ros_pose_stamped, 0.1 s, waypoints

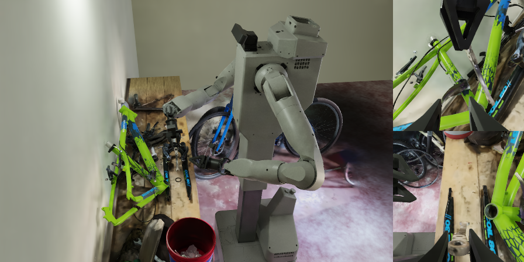R 477 124 230, -9 77 -63, 99 0 -14, 21. L 398 203 209, 90 -43 -1, -31 -63 -71, 29. Camera 534 1576 1332, -9 -82 -56, -99 11 0
right_pose: {position: {x: 0.4772, y: 0.1245, z: 0.2299}, orientation: {x: -0.661, y: -0.616, z: -0.255, w: 0.344}}
right_gripper: {position: 0.0215}
left_pose: {position: {x: 0.3979, y: 0.2028, z: 0.2087}, orientation: {x: -0.580, y: 0.412, z: -0.693, w: 0.118}}
left_gripper: {position: 0.0293}

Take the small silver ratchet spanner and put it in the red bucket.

right_pose: {position: {x: 0.4756, y: 0.1105, z: 0.2379}, orientation: {x: -0.669, y: -0.534, z: -0.323, w: 0.403}}
right_gripper: {position: 0.0073}
left_pose: {position: {x: 0.4149, y: 0.1757, z: 0.2137}, orientation: {x: -0.588, y: 0.392, z: -0.697, w: 0.118}}
left_gripper: {position: 0.0300}
